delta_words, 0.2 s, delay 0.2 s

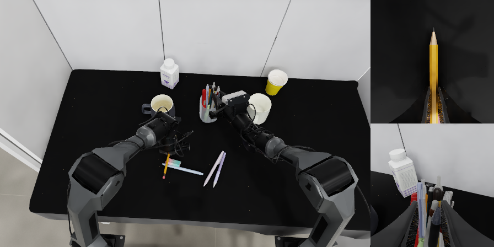R 119 762 524, -44 21 87, 90 12 42, 21. L -50 884 369, 2 100 5, 99 -1 -15, 7. Camera 900, 1 88 48, 100 -1 0

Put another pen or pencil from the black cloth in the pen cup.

R right 0 tipaway 0 open 1 L close 7
